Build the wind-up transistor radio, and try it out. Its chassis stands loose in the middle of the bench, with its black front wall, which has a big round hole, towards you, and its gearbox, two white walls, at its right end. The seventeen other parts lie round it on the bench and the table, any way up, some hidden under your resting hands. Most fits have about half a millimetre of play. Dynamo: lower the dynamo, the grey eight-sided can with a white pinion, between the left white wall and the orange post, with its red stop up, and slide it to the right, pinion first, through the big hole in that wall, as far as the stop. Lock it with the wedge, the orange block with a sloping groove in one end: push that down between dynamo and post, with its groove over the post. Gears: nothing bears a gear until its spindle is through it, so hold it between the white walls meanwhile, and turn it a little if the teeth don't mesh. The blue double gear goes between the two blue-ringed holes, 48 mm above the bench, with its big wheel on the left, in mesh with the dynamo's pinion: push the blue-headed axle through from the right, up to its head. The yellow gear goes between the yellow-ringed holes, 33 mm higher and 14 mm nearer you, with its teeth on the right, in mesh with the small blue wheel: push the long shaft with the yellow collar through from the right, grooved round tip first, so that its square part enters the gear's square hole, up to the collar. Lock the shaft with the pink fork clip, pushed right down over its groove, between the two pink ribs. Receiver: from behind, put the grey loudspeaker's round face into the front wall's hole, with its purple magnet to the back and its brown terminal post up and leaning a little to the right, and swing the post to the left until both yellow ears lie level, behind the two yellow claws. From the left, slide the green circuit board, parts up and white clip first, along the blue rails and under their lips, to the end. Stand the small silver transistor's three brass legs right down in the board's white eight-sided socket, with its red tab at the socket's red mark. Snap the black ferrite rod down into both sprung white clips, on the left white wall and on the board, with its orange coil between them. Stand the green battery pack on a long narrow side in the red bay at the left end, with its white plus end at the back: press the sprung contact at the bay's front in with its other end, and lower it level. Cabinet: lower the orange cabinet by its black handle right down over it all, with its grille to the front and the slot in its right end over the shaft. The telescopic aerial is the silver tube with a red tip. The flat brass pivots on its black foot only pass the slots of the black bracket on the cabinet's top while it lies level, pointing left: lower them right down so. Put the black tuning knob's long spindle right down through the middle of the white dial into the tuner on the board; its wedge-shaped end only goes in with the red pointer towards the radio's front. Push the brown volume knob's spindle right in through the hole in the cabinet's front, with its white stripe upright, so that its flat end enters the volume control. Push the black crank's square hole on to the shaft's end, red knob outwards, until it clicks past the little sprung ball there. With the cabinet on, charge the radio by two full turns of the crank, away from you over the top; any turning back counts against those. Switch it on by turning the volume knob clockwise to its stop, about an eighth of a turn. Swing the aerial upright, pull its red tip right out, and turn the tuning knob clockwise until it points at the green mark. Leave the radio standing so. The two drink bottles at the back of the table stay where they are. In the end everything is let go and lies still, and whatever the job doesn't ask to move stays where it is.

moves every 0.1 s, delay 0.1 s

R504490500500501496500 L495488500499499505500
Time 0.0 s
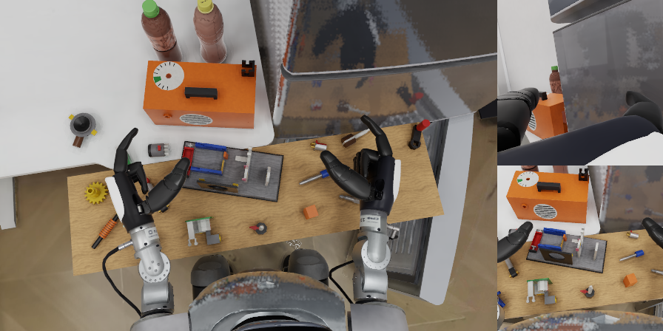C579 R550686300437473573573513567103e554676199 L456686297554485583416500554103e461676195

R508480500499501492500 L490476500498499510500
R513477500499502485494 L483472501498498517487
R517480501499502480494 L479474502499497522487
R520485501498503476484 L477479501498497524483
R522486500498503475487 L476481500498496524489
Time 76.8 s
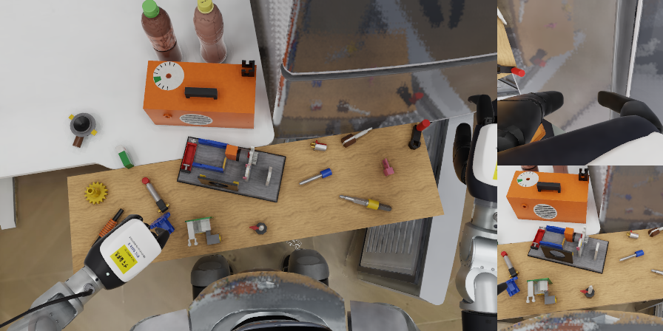C579 R595655302502560580497420560040e582650199 L449705252506597523582482555044e439652186

L509516496508510498500e494487499
L510516496508510497500
L510515499508509497500
L511515500507508497500
L509515500505508498500
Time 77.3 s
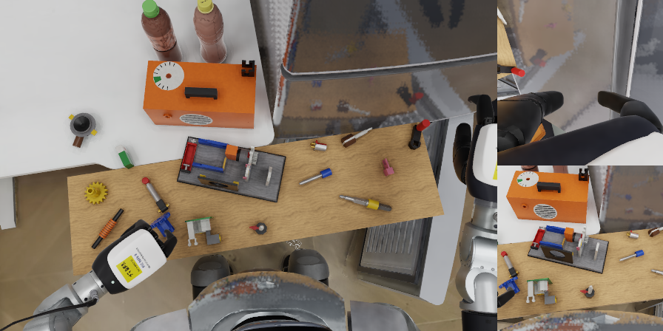C579 R595655302502560580497420560040e582650199 L452711252512594533587474542044e437649187

L508514501505507498500
L506514502503505498500
L505513502501504499500
L505510500500503499500
L504509499
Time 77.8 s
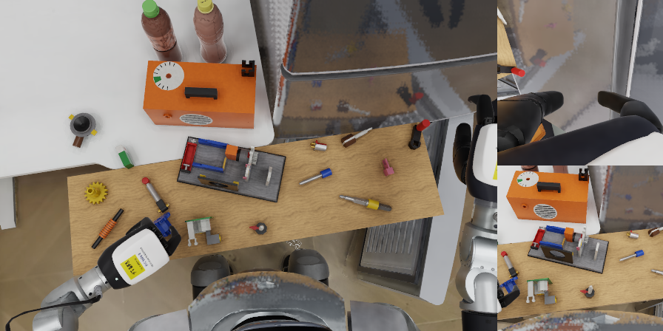C579 R595655302502560580497420560040e582650199 L453715255516591538589470535044e434650192

L503508501e493495511
L503508502e491494513
L503506503
L504506502
L503504500
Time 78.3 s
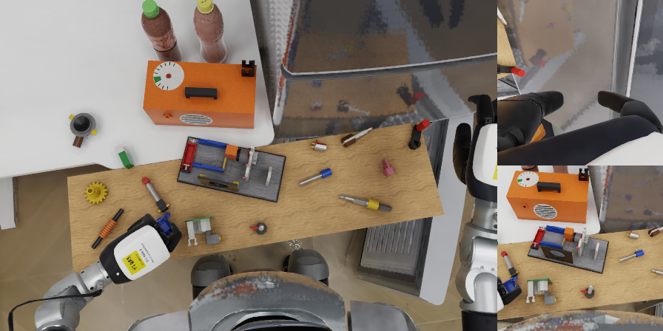C579 R595655302502560580497420560040e582650199 L453717257517591538589470534044e431649196

L503503498e498497503
L504502498
L503502498
L504501498
L502501498
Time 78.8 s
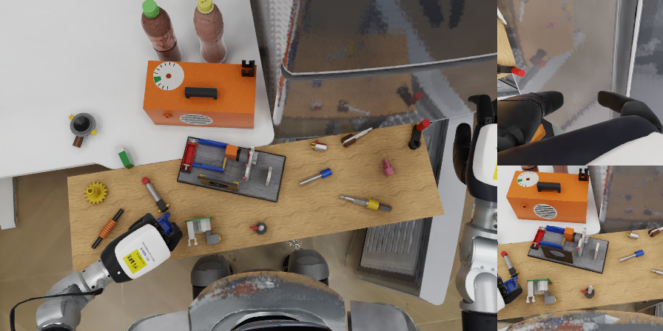C579 R595655302502560580497420560040e582650199 L453718257517591537589470534044e431649197

L502501498
L502500499
hold
hold
hold
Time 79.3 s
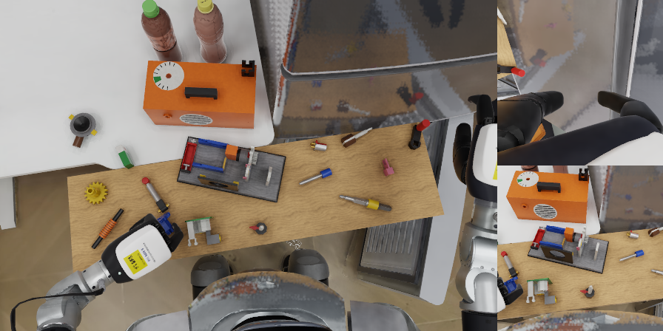C579 R595655302502560580497420560040e582650199 L454718257517591537589469534044e431649197

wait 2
L499502503
L499504505
L499505505
L499506502e496498510
L498507503499501501500e495496512
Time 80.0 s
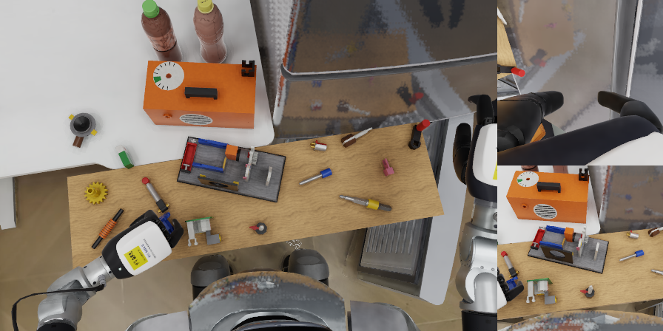C579 R595655302502560580497420560040e582650199 L454719259517591537590470532044e430650199

L498505504
L499504503
L498502500
L498501501
L498500501
